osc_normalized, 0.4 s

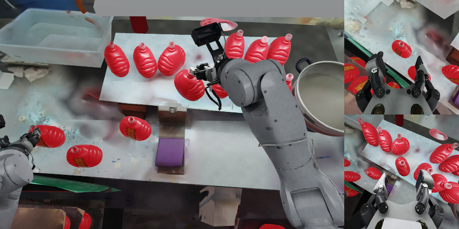R 649 -55 375, 67 31 -67, 42 -91 -1, 79. L 462 527 237, 63 39 -67, 53 -85 0, 79. Camera 245 39 923, 40 0 -92, 1 -100 0

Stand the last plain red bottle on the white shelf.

done
